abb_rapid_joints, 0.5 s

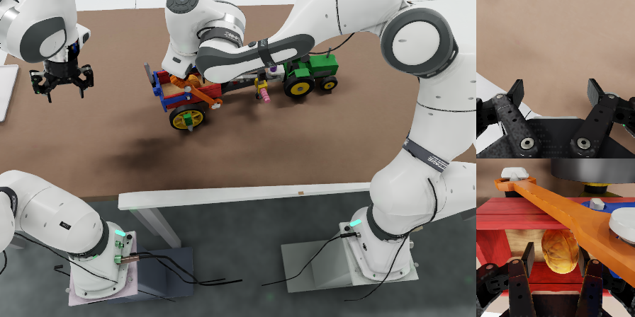R joints 0 38 63 -98 -48 118 -114, 432 113 117, 19 4 -98, -24 97 -1, 54. L joints -37 -35 20 -147 30 102 -48, 339 459 184, -9 33 -94, 39 -86 -34, 78. Camera -235 17 914, 44 -3 -90, -6 -100 0
T_ROB_R: MoveAbsJ [0.4,37.5,63.0,-98.0,-47.8,117.7,-114.2], vmax, fine, tool0;
T_ROB_R: g_MoveTo 53.5;
T_ROB_L: MoveAbsJ [-36.6,-35.5,20.1,-147.2,29.6,101.8,-48.2], vmax, fine, tool0;
T_ROB_L: g_MoveTo 77.6;

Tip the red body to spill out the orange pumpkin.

T_ROB_R: MoveAbsJ [-1.2,33.0,66.5,-94.3,-42.1,112.0,-117.7], vmax, fine, tool0;
T_ROB_R: g_MoveTo 54.1;
T_ROB_L: g_MoveTo 78.2;
